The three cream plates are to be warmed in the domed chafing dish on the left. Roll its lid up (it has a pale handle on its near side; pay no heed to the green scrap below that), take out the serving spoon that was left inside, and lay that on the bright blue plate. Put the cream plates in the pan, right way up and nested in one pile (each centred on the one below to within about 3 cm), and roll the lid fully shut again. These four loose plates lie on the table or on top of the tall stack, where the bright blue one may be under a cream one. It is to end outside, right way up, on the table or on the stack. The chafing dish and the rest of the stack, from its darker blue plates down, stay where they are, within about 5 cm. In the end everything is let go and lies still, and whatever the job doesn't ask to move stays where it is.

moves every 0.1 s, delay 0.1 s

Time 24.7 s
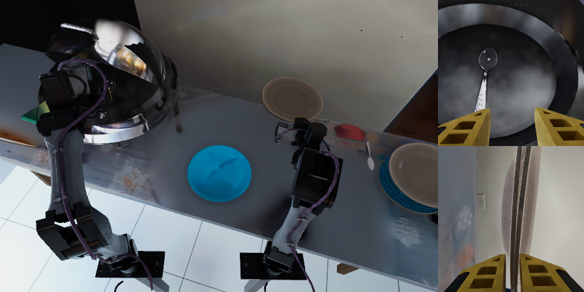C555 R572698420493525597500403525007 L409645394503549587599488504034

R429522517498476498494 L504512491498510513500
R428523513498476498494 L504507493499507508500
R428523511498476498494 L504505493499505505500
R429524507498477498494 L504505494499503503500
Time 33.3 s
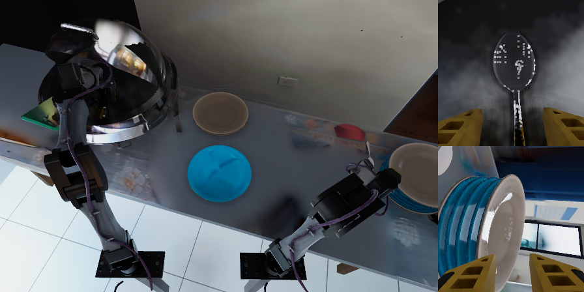C555 R653697356581521555516402514025 L395672422499566575600499502048

R515536472498513509500
R510541481497510511500
R509541484496509511500
R505536484496508511500
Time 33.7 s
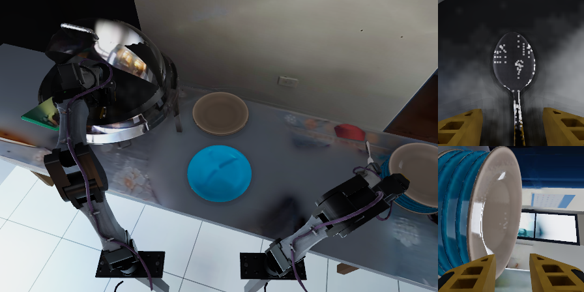C555 R657698354584519551516402512025 L395672422499566575600499502048

R503533483496508510500
R501534483496508511500
R501535482496507511500
R500536483496507511500
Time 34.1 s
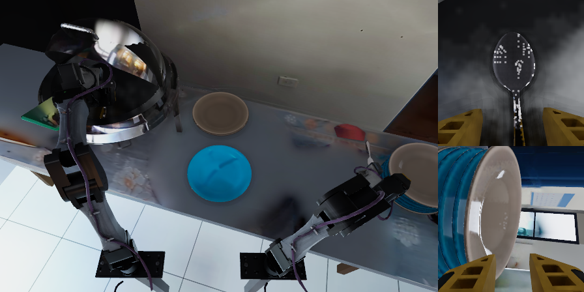C555 R658697354584518551515402511025 L395672422499566575600499502048

R500536483496507511500
R499533485496506511500
R497527488496505509500
R495522492497503508500
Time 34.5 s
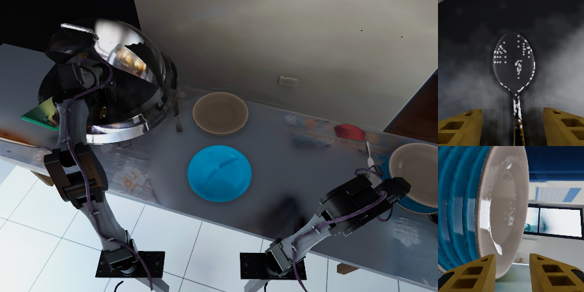C555 R659702351586523546520403511025 L395672422499566575600499502048

R494518495497501506500
R495513497498500504500
R497507499
R499502500
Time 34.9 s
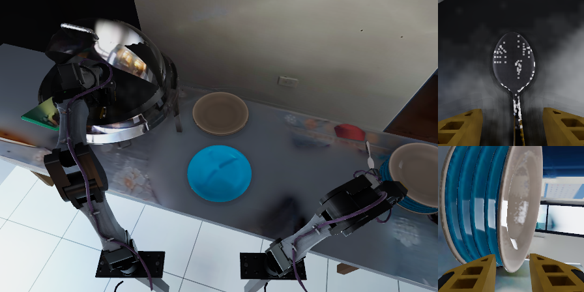C555 R658706349585528544525404513025 L395672422499566575600499502048

hold
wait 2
R504501502 L502504501499499500500
R507503503 L503507502
R510503505 L503512504498498500496
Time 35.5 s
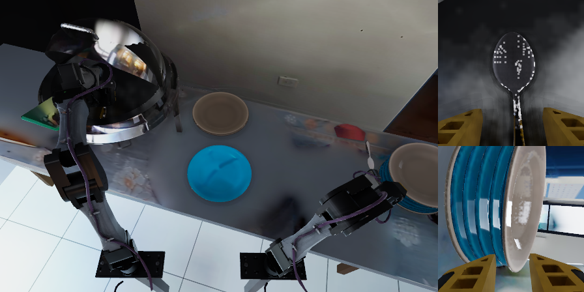C555 R658709349585530544527405514025 L395672423500566575600499502048

R514497508 L503518506498498500500
R517488510502499496500 L500524505497497500491
R518484511502499495500 L498530504497497500493
R516486510502499496500 L497532501496497500495
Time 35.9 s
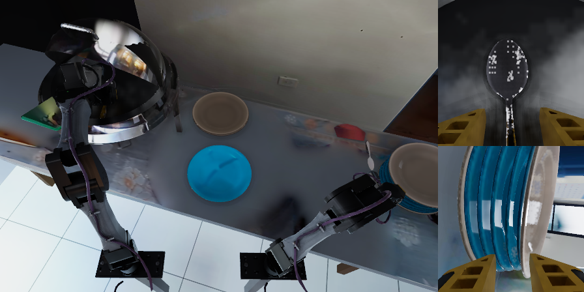C555 R660711350585531543528405514025 L397672424500564577600499501039

R513489509501499497500 L497531500495497500500
R510491507 L497523500496497500500
R509491506 L497519499496497500500
R508490506 L498519499496497500487
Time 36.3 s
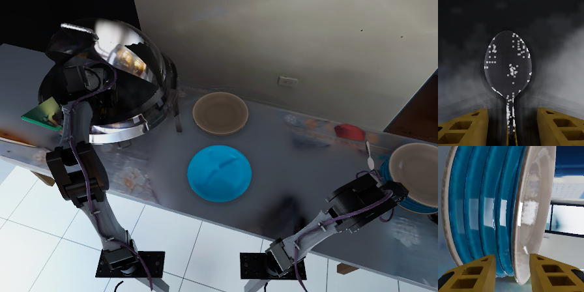C555 R662711351585531543527405514025 L396675425500565576600499501038

R508490506 L498520498496497500487
R507490505 L498520498496497500493
R507490505501499497500 L499520498495498499500
R506490505501499497500 L499516498496498499500
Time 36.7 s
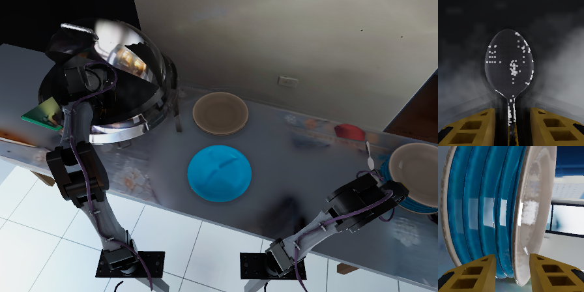C555 R662711351585531543527405514025 L396676425499565576600500502026

R507489505501499497500 L500514497496498499500
R506490504 L500514497496499499484
R503494503 L500514497496499499484
R500498502 L501514496495500499492
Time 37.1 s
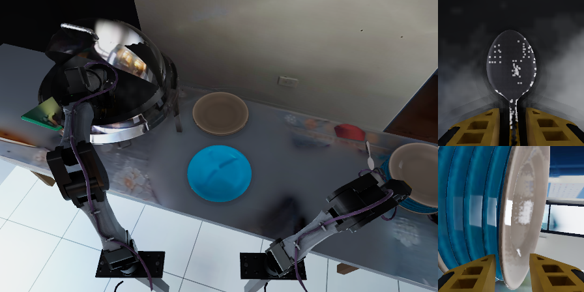C555 R664708352585528544525404513025 L396676425498564577600500503010

L501514496495500499500
L501513496495500499500
L501513496495500499500
L501513496496500499491
L501513496496500499491
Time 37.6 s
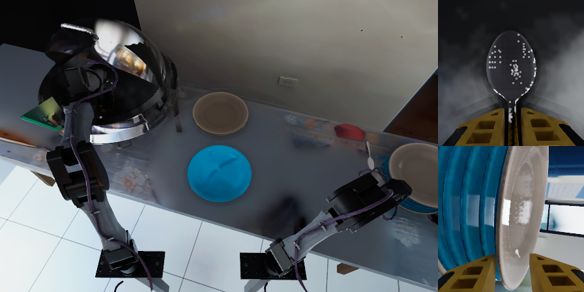C555 R664708352585528544525404513025 L396676425497564577600500504008

L501513496495500498493
L502513496496500499494
L502513496495500499494
L502513496495501499494
L502512496496500499494
L502509496496500499494
L502506496495500499494
L503499496497500497494
L503491496498499496494
L505484498502495491494
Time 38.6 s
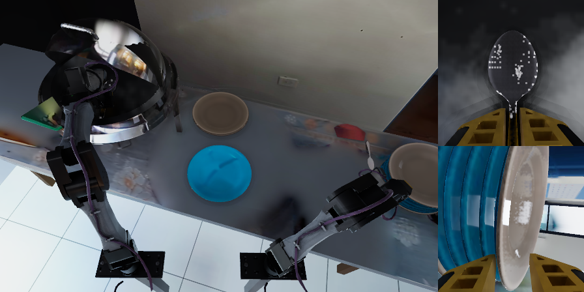C555 R664708352585528544525404513025 L396676425497564577600500504008

L507477498505492488494
L508472497508490484494
L508466497510488482494
L507460494512487480494
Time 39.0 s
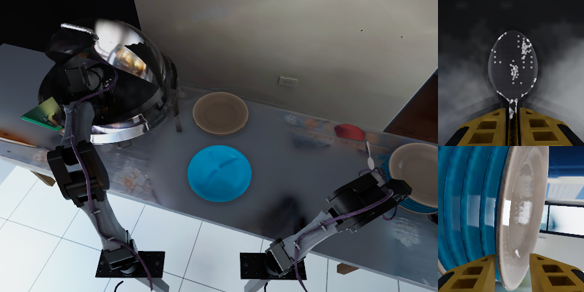C555 R664708352585528544525404513025 L397676426498564577598487514008

L505454492513487479494
L503448487513487478494
L501441484513487478494
L499434476512488479494
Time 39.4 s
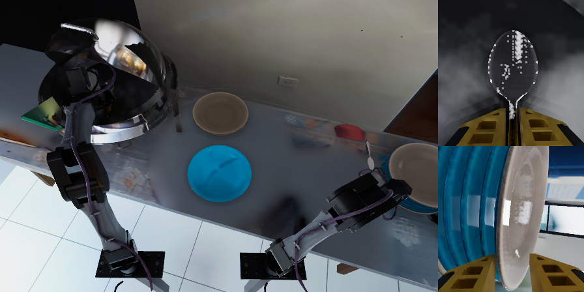C555 R664708352585528544525404513025 L398675424500563577590467528008

L495427468511489480494
L493422459510493485494
L494417455511498489494
L500416451511506498494
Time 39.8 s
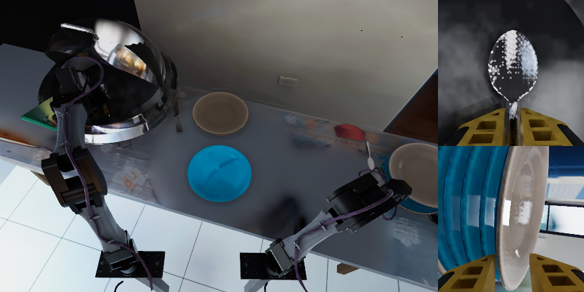C555 R664708352585528544525404513025 L394671415503567574578452540008

L505419448511512504494
L511427446510517511494
L515435439508521515494
L519436445510523519494
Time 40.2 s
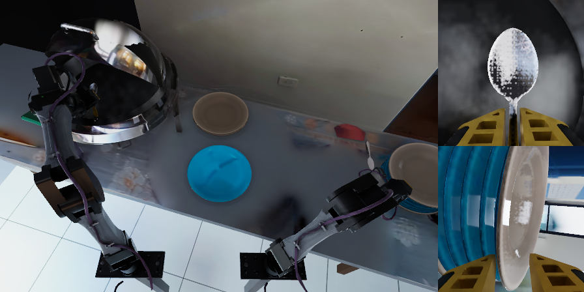C555 R664708352585528544525404513025 L393661402509567574581453534008

L524440455513526521494
L526446462513526521494
L525449464514526522494
L525450466515525522494
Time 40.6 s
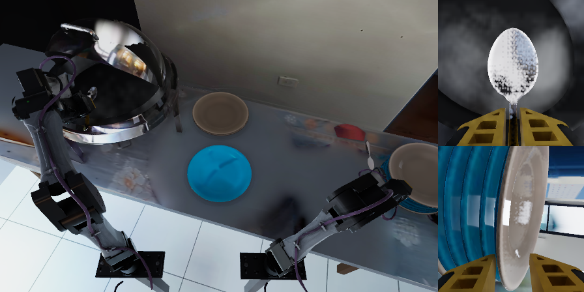C555 R664708352585528544525404513025 L397655392516568572592464514008

L526450467515524522494
L524454472515520519494
L520458476514516515494
L515462483513512511494
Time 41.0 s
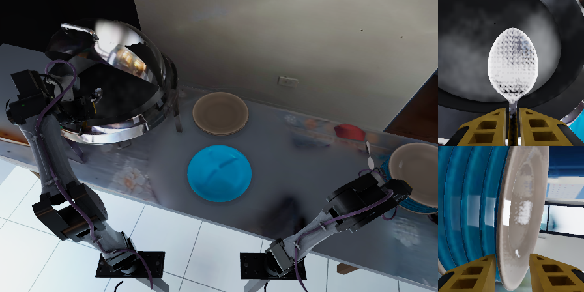C555 R664708352585528544525404513025 L402650386519566572597477495008

L512466487512508508494
L509467489511506506494
L508466490511505505494
L508466490511504505494
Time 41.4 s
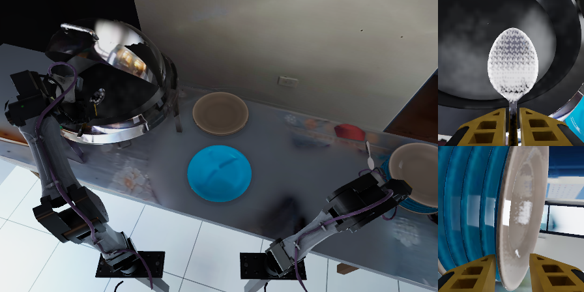C555 R664708352585528544525404513025 L403650385520567571597480491008

L508465491512504505494
L507466491511503505494
L505471494510502504494
L503481498507501503494
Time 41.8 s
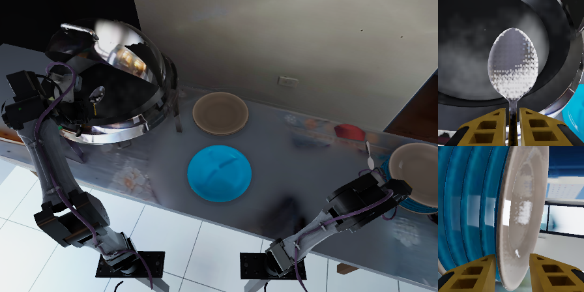C555 R664708352585528544525404513025 L405643382521562576598483487008

L500494501
L497501504
L496503505
L496502505
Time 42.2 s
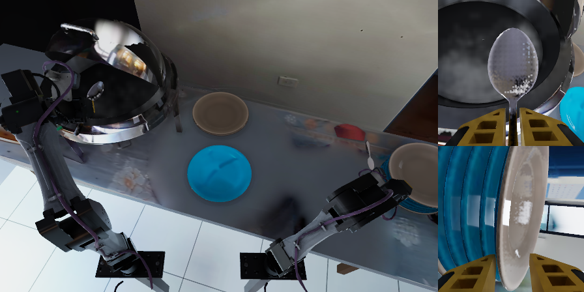C555 R664708352585528544525404513025 L406641381521560577598484486008

L496503504
L497504503
L497504503
L498505502
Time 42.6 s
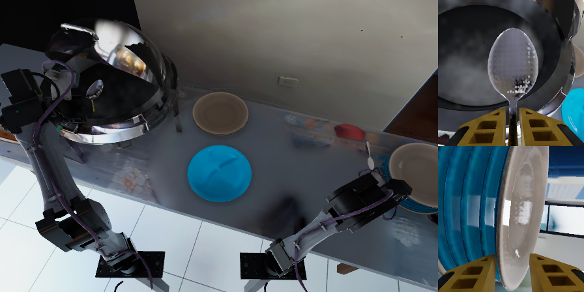C555 R664708352585528544525404513025 L405640382520559578598486486008

L498506501
L498505501
L499505500
L499504500
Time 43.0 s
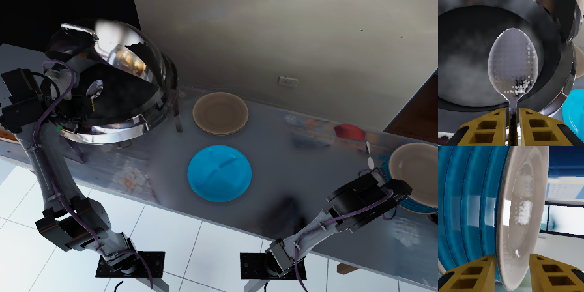C555 R664708352585528544525404513025 L405641383520559578598485486008

L499503500
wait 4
R502500500 L506502498499501500494
R503500501 L512502496500502501494
R504499502 L528505493501505502494
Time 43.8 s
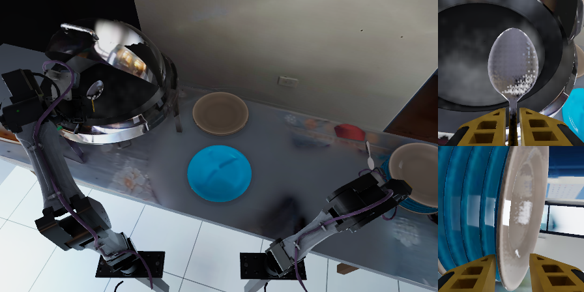C555 R664708352585528544525404513025 L405643383521560577598484486008

R505499503 L541504490502508504494
R505498503500500500476 L558501486505511506494
R505497503500500500476 L565498485508512507494
R505496503501500499491 L565505486508511507494
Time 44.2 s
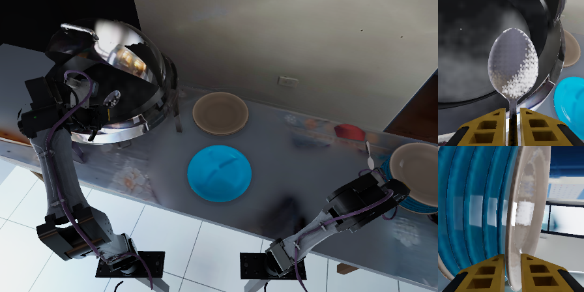C555 R664709352585530544526404514002 L421649379528563573596486475008

R505495502 L561510490508509506494
R497493498 L556516495507508505494
R489491494 L553519498507506505494
R479489489 L550522501507505504494
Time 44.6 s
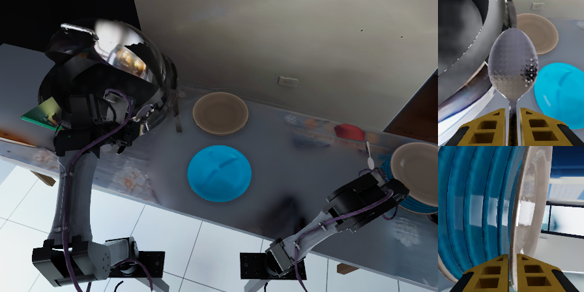C555 R664709352585530544526404514002 L442659374536564568591491460008

R471486484 L548522503507504504494
R476486487 L545523505508503503494
R486487492 L545524507508503502494
R493490496502501498525 L544525508508503501494
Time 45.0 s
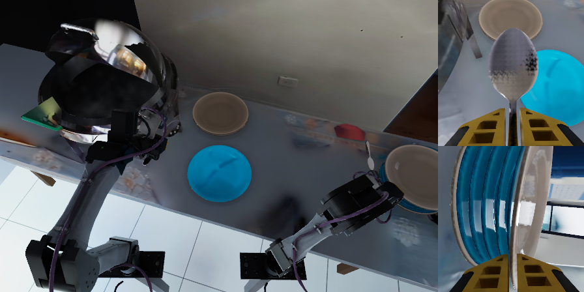C555 R658709349584531544527405515002 L460674372540567563587494451008

R494493496502501498525 L544526511508503501494
R495493496502501498517 L543529514508502500494
R496493496502501497500 L544534515506502500494
R503493500502501497500 L542533515506502499494
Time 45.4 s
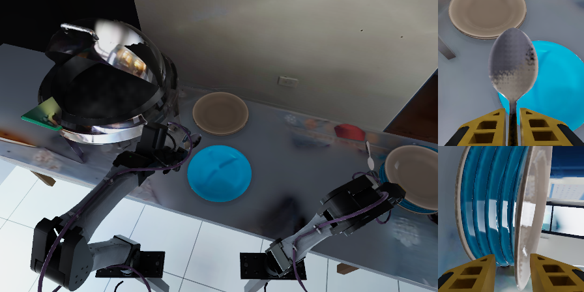C555 R658709349584532544528405515026 L474689371543569559583497444008

R509495504502501497500 L542530516507502499494
R515497507502501497500 L541528515507502498494
R521499510502501497500 L540526515507502498494
R515499506 L538524514506502497494
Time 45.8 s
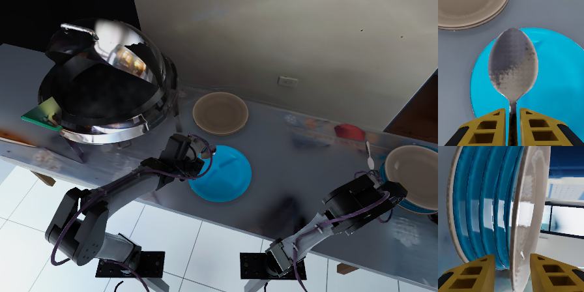C555 R661709351585530544526405515026 L487705372544571556580498440008

R508498503 L536523514506502497494
R503496500501501499484 L532518512506502497494
R502495500501501499484 L529515510506501498494
R502495499501501499482 L523507508506501497494
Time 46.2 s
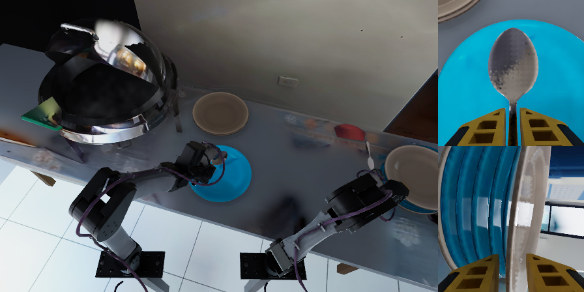C555 R663709351585530544526405514010 L496716374546571554577499436008

R502495499501501499490 L518502508505500497494
R502492499 L512495508505499497494
R501490500 L509492506504499498494
R501482500501501500500 L508491505504499498494
